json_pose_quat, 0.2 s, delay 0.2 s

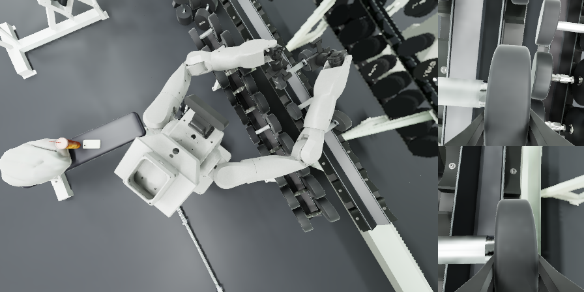R 823 -201 965, 48 43 -76, 87 -32 36, 34. L 668 -120 900, 24 -46 -86, -89 25 -39, 36. Base. Camera 18 -128 1708, 10 4 -99, 62 -78 4
{"right": {"position": [0.823, -0.201, 0.965], "rotation": [0.023, -0.738, -0.581, -0.342], "gripper": 0.034}, "left": {"position": [0.668, -0.120, 0.900], "rotation": [0.032, 0.551, -0.790, 0.267], "gripper": 0.036}, "base": [0.000, 0.000, 0.000]}

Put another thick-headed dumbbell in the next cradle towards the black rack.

{"right": {"gripper": 0.000}, "left": {"position": [0.668, -0.119, 0.900], "rotation": [0.032, 0.551, -0.791, 0.266], "gripper": 0.000}, "base": [0.019, -0.007, 0.001]}
